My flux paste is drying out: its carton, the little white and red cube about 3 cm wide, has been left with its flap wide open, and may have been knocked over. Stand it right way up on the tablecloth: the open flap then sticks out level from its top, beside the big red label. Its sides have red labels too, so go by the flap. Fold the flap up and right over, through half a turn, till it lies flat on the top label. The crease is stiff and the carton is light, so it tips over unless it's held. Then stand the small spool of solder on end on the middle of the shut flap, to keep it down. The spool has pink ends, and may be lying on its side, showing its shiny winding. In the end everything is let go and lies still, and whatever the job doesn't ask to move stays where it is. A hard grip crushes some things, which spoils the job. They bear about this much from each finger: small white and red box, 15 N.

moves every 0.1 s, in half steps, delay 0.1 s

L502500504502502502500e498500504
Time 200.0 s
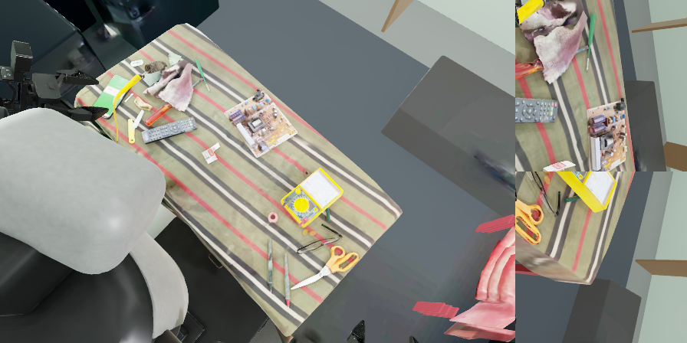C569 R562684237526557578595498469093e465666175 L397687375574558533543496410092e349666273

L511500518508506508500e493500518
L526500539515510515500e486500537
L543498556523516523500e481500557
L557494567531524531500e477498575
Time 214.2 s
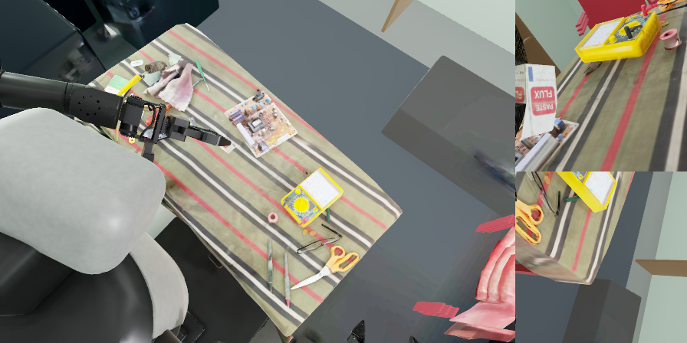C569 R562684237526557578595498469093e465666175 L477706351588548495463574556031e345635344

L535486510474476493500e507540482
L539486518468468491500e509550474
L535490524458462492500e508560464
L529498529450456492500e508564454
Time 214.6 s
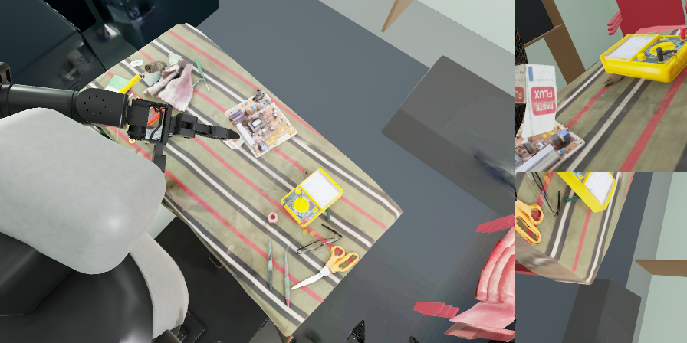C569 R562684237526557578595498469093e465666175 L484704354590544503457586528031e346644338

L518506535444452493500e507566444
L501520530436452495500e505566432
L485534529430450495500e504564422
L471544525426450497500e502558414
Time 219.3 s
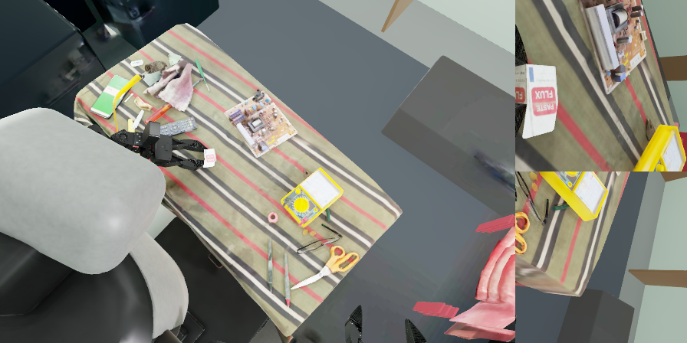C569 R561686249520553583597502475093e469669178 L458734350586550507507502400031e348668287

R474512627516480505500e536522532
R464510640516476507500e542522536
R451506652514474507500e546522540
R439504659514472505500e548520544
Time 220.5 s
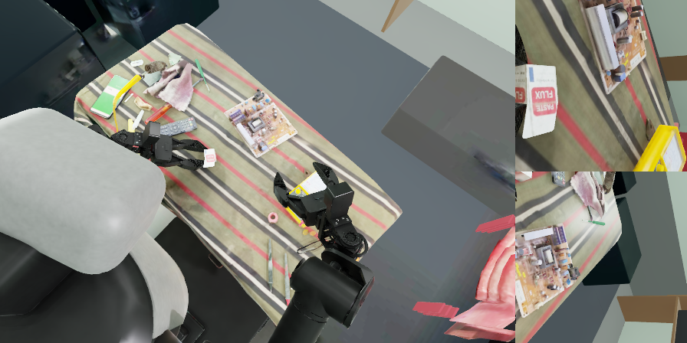C569 R510692333462538585592509537093e495677204 L458734350586550507507502400031e348668287

R357538561492464490500e544494546
R364548542491466488500e542492542
R375558524489470486500e538490536
R386564507489472486500e536488532
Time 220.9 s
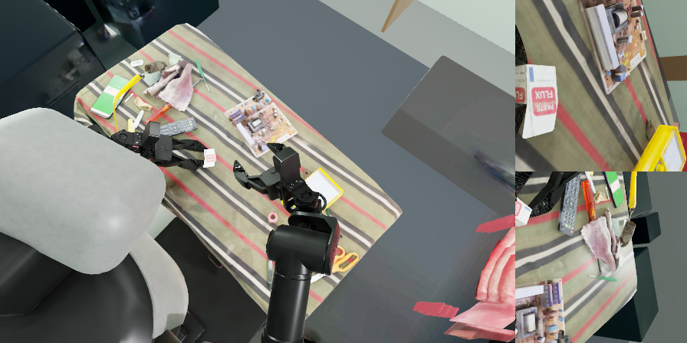C569 R483701342448546572582505557093e503675212 L458734350586550507507502400031e348668287

R402568497489474484500e533488530
R419570486489476484500e531486527
R433566479489478484500e527488525
R449562476489482486500e525488521
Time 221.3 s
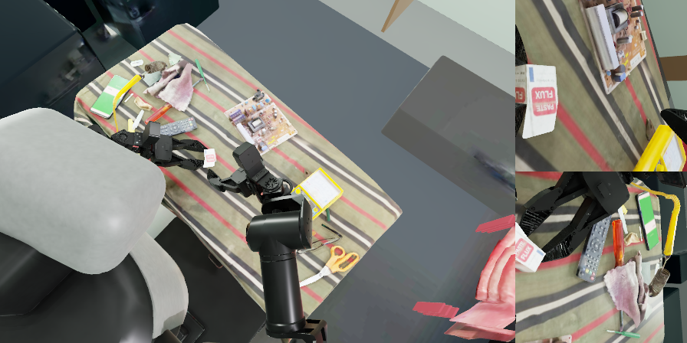C569 R466714340442557559572502569093e509673217 L458734350586550507507502400031e348668287

R461556476491486486500e521490517
R473548477493488488500e517492511
R481536481494492492500e512494507
R494522490496496494500e508496506
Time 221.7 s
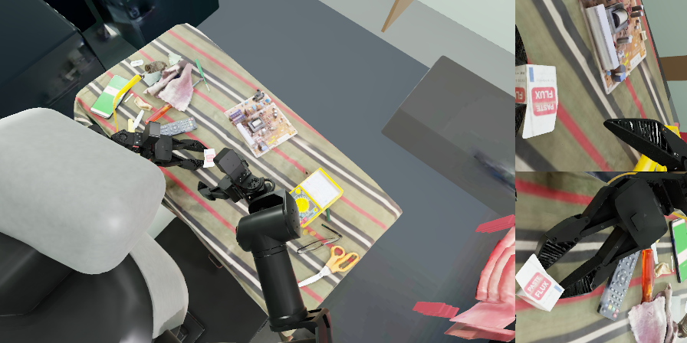C569 R460723336442564551566500575093e512671220 L458734350586550507507502400031e348668287

R498508496e504498502
R502504500
hold
hold
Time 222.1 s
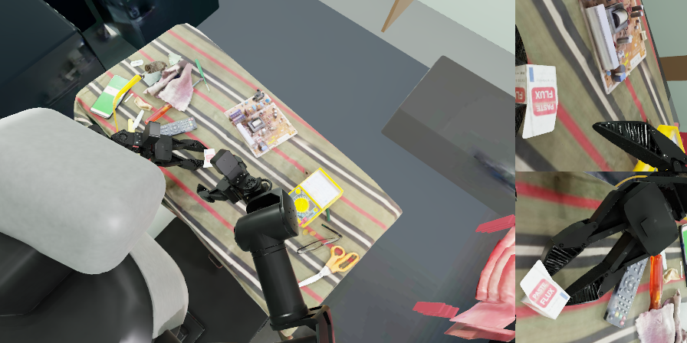C569 R459725335443565550566500575093e513671220 L458734350586550507507502400031e348668287

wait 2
R500506502500500500479
R500514504500500500479
R498518506500500500462
R498520506500500500473
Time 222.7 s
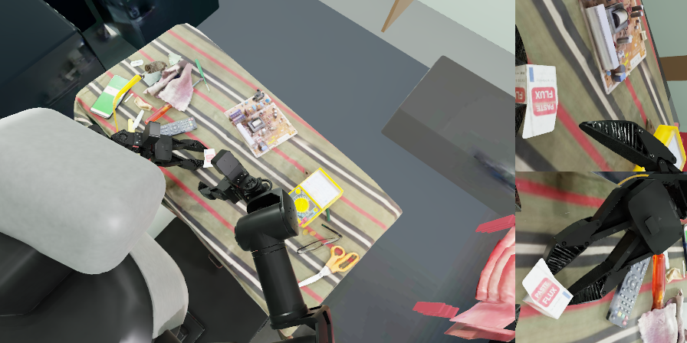C569 R459727336443565550565500576069e512671221 L458734350586550507507502400031e348668287

R498518506500500500463
R500518506500500500474
R498518508500500500462
R494518506500500502473
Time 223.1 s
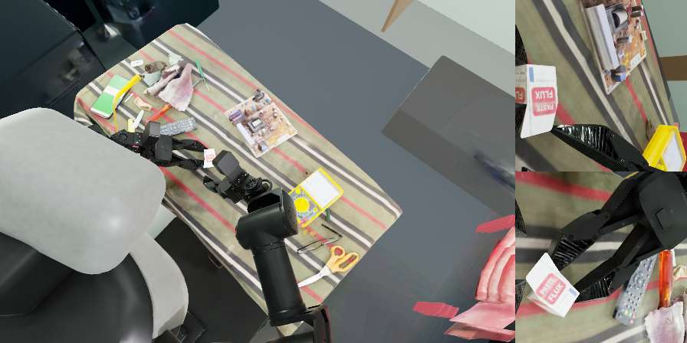C569 R460731337443565550566500575029e511672222 L458734351586550507507502400031e348668287

R491514512500500502479
R495514518500500500491
R497498514
R498484508
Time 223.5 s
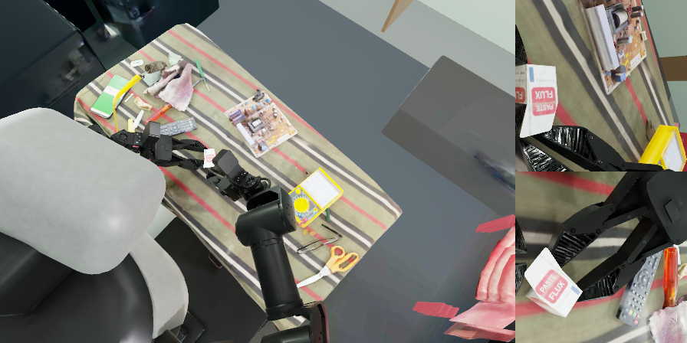C569 R459733339443565550566500575007e510672225 L458734351586550507507502400031e348668287

R496472506
R496466506
R496466510
R499470514
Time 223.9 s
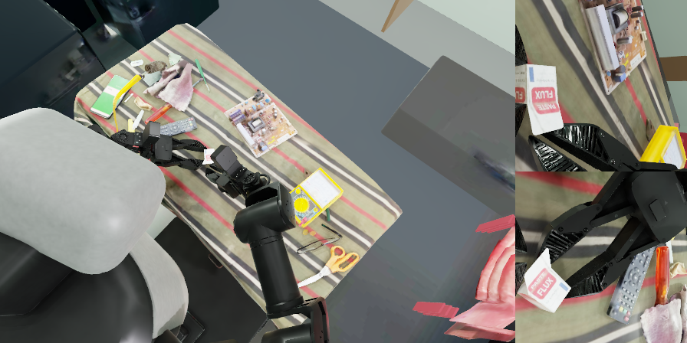C569 R459728340443565550566500576007e510672226 L458734351586550507507502400031e348668287

R497472522
R497476526
R497484524
R499494518
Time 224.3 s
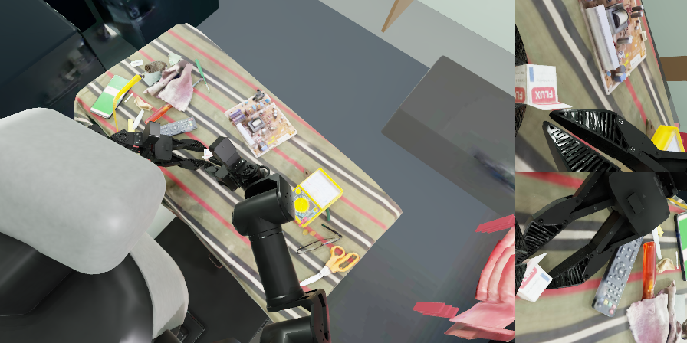C569 R458724345443565550565499576007e511671229 L458734351586550507507502400031e348668287

R499496514
R499496512e509492516
R498498510e511492512
R502502508
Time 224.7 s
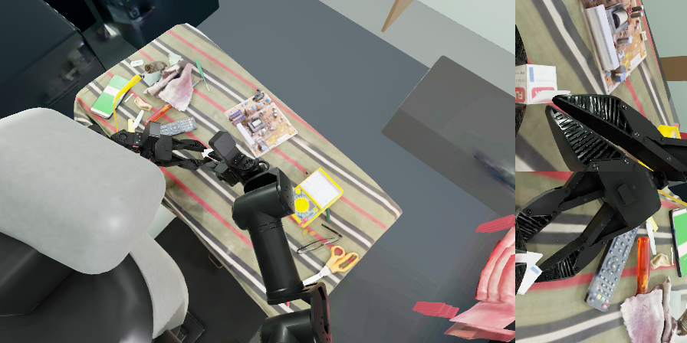C569 R458724347442565550565500576007e511670232 L458734351586550507507502400031e348668287

R502504508
R498504508
R498504508
R498502508
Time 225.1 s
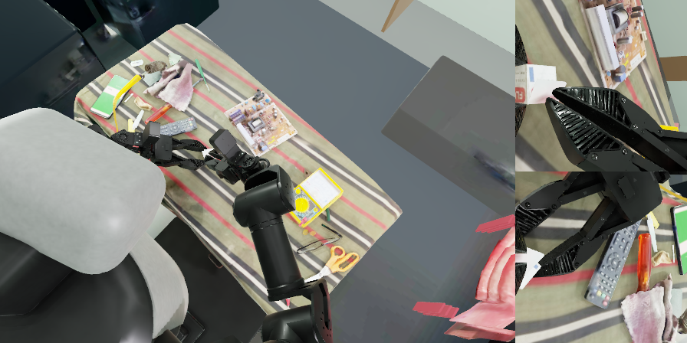C569 R458725349443565550565500576007e511670234 L458734351586550507507502400031e348668287

R498502508
R500502506
R500504504e510492508
R500506506e510492508
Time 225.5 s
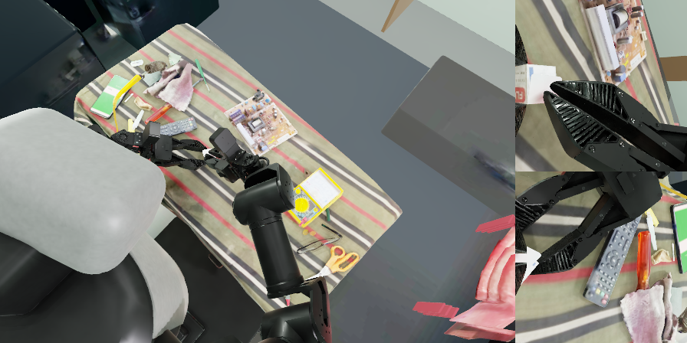C569 R458725350442564550566500575007e511669235 L458734351586550507507502400031e348668287

R502508504
R500508504
R498506504
R498506504
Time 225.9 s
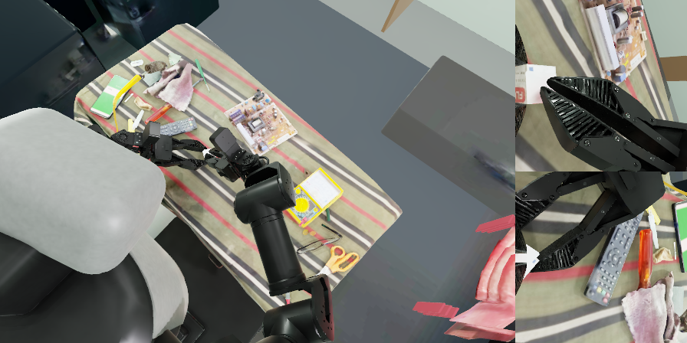C569 R458726351442565550565500576007e512669236 L458734351586550507507502400031e348668287

R500504504
hold
Re508494504
Re508494502
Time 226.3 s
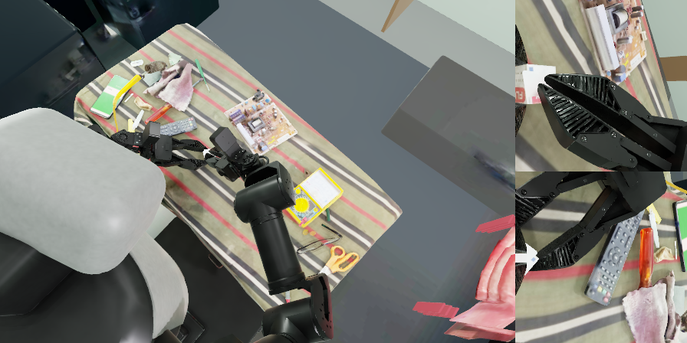C569 R457727351442565550566500576007e512669237 L458734351586550507507502400031e348668287

hold
hold
hold
R502504500
R500506500
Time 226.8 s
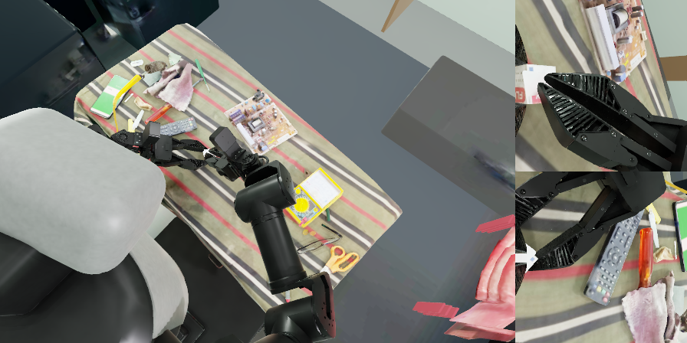C569 R458727351443565550565500576007e512668237 L458734351586550507507502400031e348668287

R500508500
R500500500
hold
hold
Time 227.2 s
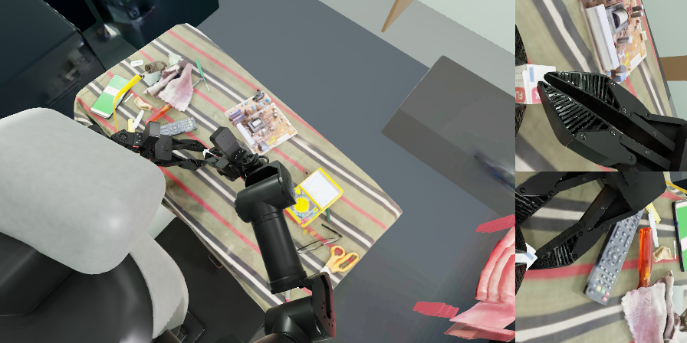C569 R458727351442565550565499576007e512668237 L458734351586550507507502400031e348668287

hold
R500484500500500500516
R500468500500500500516
R502460502502500500529
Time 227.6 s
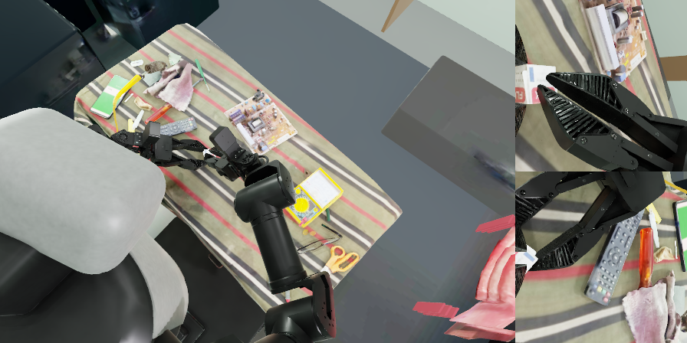C569 R458724351443565550566500575021e513668237 L458734351586550507507502400031e348668287

R504464500502500502521
R504468498502498502531
R506468498502500500522
R504478500500500500514
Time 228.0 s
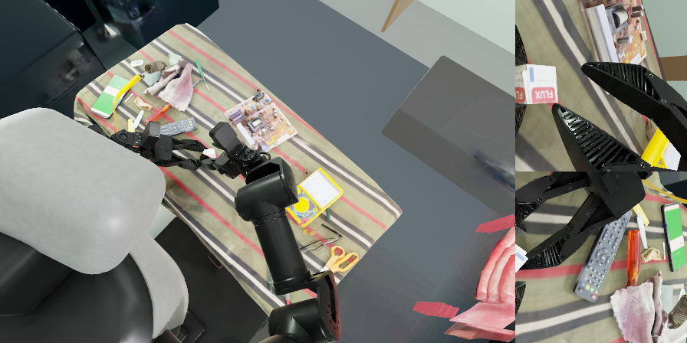C569 R459718351442565550565500576051e515667236 L458734351586550507507502400031e348668287

R500490500500500500505e510492504
hold
hold
hold
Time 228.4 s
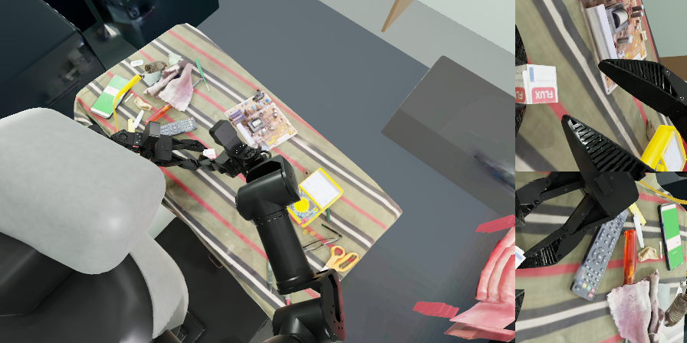C569 R459717351443565550566500576055e516666237 L458734351586550507507502400031e348668287

hold
L500500500500500500516
L500500500500500500516
L500498500500500500513
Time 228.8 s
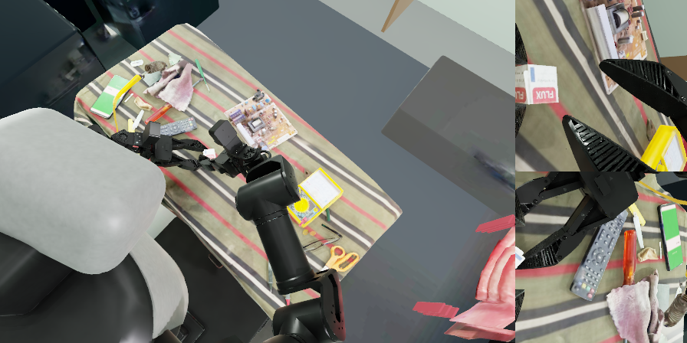C569 R459717351442565550565500576055e516666237 L458734351586550507507502400042e348668287

L498496500500500500506
L476480497
L456466498
L430450509
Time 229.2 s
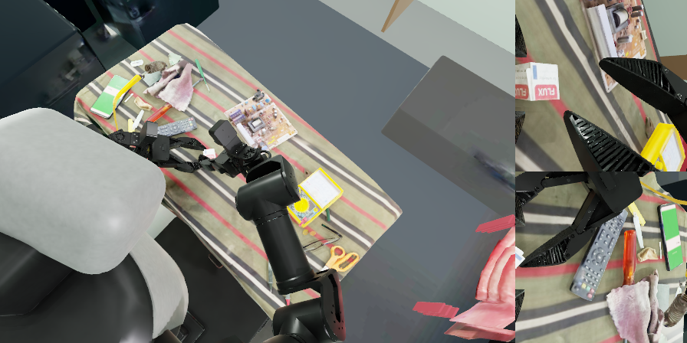C569 R459717351442565550565500576055e516666237 L454731350586550507507501400047e344665285

L419436520
L411428528504500500508
L409426530504500500508
L443456521502498502506
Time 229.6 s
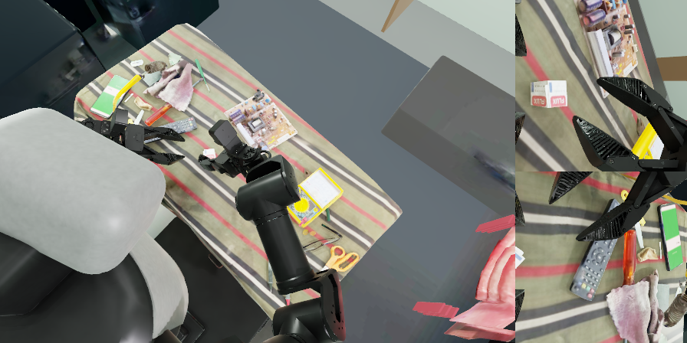C569 R459717351442565550565500576055e516666237 L438718353587549506507501400053e336658282

L480484511
L500494500
L500496502
L500496502
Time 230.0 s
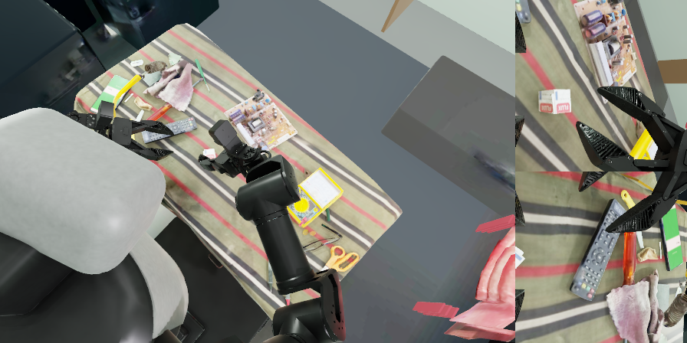C569 R459717351442565550565500576055e516666236 L435716354586550507508502400054e334655281

L500496502
L500496502
L502496504
L502496504
L502496504
L502496502
L502496502
L500496502
L500496502
L500496502
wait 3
R500498500502500502500e498502496
R500496498502504506500e493510484
R504494492502510510500e482520467
R509492486505518514500e474528447
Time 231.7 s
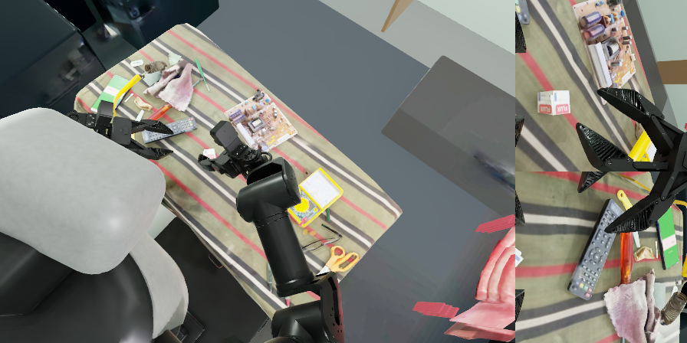C569 R459716350442562553568501574055e514668232 L435716354586550507508502400054e334655281

R517494477505524518500e465534428
R531498469505528520500e456534414
R548502460505532518500e449530402
R566510445503536514500e445522392
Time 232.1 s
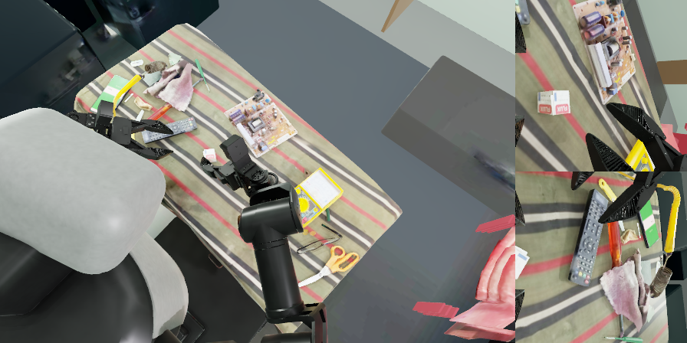C569 R465715345446552566580507560055e506673217 L435716354586550507508502400054e334655281

R579516430500538510500e441512385
R590524416498540506500e438500381
R598528401496540502500e440488379
R597532389492538498500e443476383
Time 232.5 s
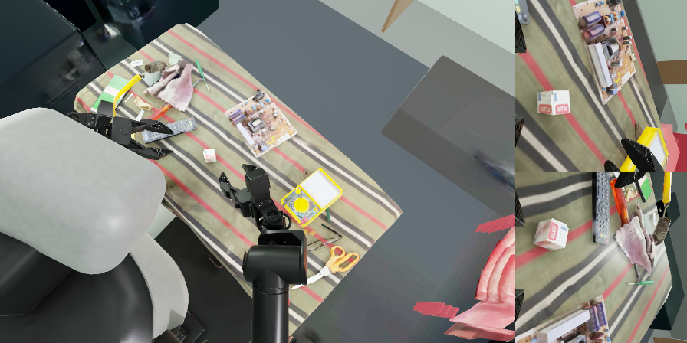C569 R482718330464550579593510536055e495674195 L435716354586550507508502400054e334655281

R595530383492534492500e445466390
R587524382489530488500e451458400
R575520384487524489500e458454412
R561512397489520488500e465454426
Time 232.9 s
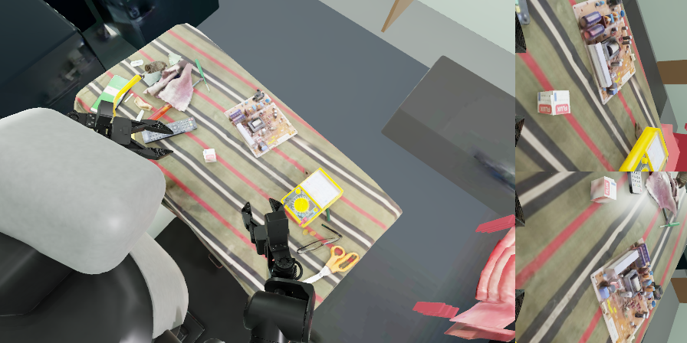C569 R500723307484557581599505515055e486667176 L435716354586550507508502400054e334655281

R550506414491516488500e473458441
R535504434492510492500e482468457
R522502461496504496500e489480476
R509502484e496492490
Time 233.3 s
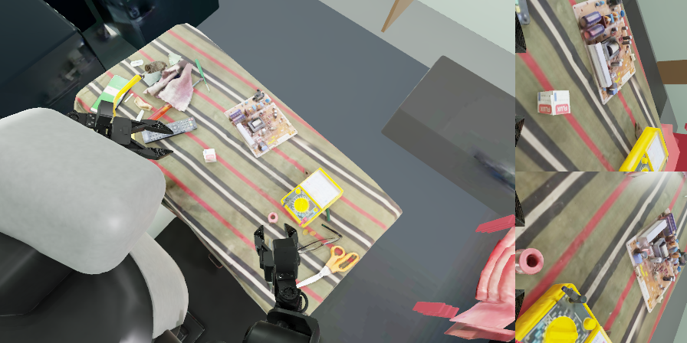C569 R508723294494561579600500507055e482661167 L435716354586550507508502400054e334655281

R502502494
hold
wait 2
R502504500
R502506504
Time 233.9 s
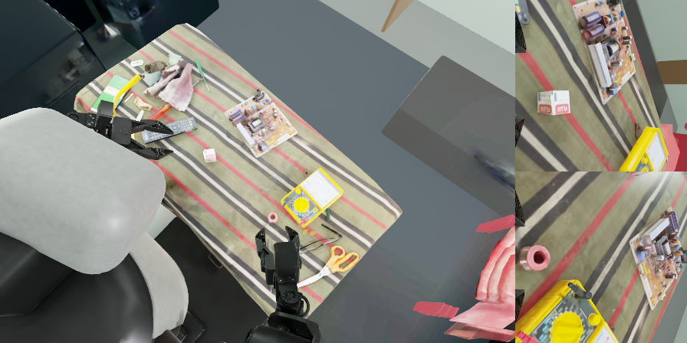C569 R508723294494561579600500507055e482660166 L435716354586550507508502400054e334655281

R500506506
R498506506
R498508506
R498506506
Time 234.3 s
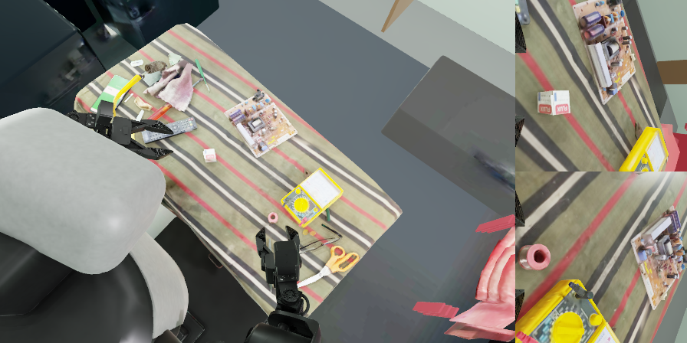C569 R508725294494562578600500508055e482661167 L435716354586550507508502400054e334655281

R500506506
R500506506
R498506506
R498504506500502498493
